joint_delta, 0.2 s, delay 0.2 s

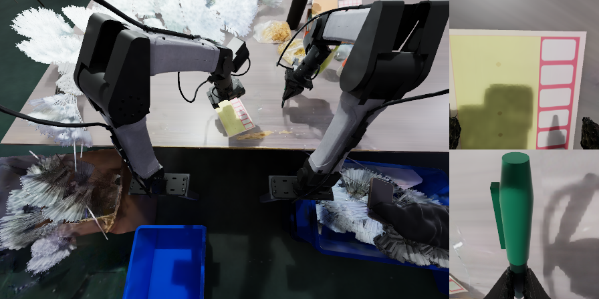R joints -3 119 90 -70 -15 4, 356 -225 55, -13 27 -95, -18 -95 -25, 9. L joints -37 111 78 -42 -5 -63, 337 11 54, 26 -8 -96, 41 -89 19, 84. Camera -78 -3 555, 37 4 -93, 3 -100 -3

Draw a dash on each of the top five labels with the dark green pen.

R532403416633429508491 L509408359682519734499
